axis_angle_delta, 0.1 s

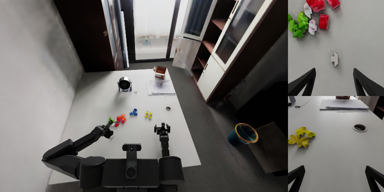R 437 -235 61, 93 0 -36, 1 -100 2, 99. L 346 238 110, 33 -20 -93, -55 -83 -2, 62. Camera -98 -53 1158, 63 -1 -77, -1 -100 1

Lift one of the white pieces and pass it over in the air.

left position: -1.1 1.0 -1.2; rotation: 0.10 0.99 0.00 2.2; gripper: 6.2
